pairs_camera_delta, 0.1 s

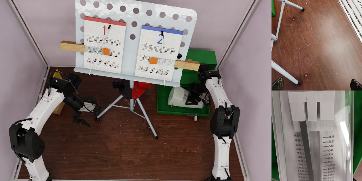R 304 45 1209, -33 46 82, -27 79 -55, 75. L -203 124 989, 59 61 53, -35 79 -51, 94. Camera 1113, 1 -53 -85

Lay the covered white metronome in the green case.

R: position x=+2 y=-1 z=+4 rotation rx=+1.9 ry=+0.5 rz=-0.3 grip=-41 | L: position x=+0 y=+0 z=+0 rotation rx=-0.1 ry=+0.0 rz=+0.0 grip=+1
